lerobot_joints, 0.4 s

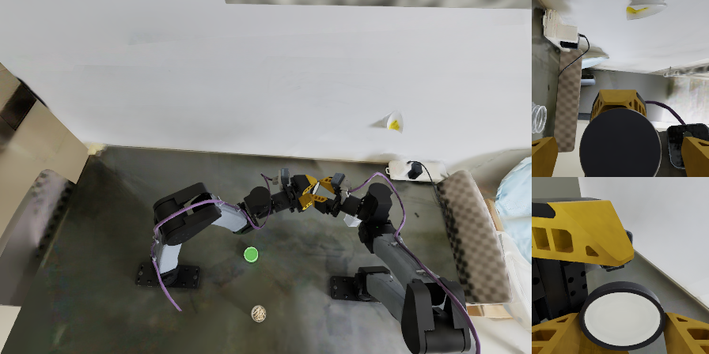R joints 7 61 17 27 -52 -13, 260 -146 183, 49 86 -17, 87 -49 0, 48. L joints -57 114 46 73 9 -99, 262 -131 183, 42 -91 8, 10 13 99, 77. Camera -112 -8 930, 48 3 -88, 7 -100 0
{"right_j1.pos": 6.7, "right_j2.pos": 60.8, "right_j3.pos": 17.4, "right_j4.pos": 27.1, "right_j5.pos": -52.4, "right_j6.pos": -12.6, "right_grip.pos": 52, "left_j1.pos": -56.6, "left_j2.pos": 114.2, "left_j3.pos": 46.2, "left_j4.pos": 72.8, "left_j5.pos": 8.8, "left_j6.pos": -98.9, "left_grip.pos": 83}

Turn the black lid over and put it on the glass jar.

{"right_j1.pos": 6.7, "right_j2.pos": 60.8, "right_j3.pos": 17.4, "right_j4.pos": 27.1, "right_j5.pos": -52.4, "right_j6.pos": -12.6, "right_grip.pos": 41, "left_j1.pos": -56.6, "left_j2.pos": 114.3, "left_j3.pos": 46.5, "left_j4.pos": 72.6, "left_j5.pos": 8.4, "left_j6.pos": -98.9, "left_grip.pos": 82}
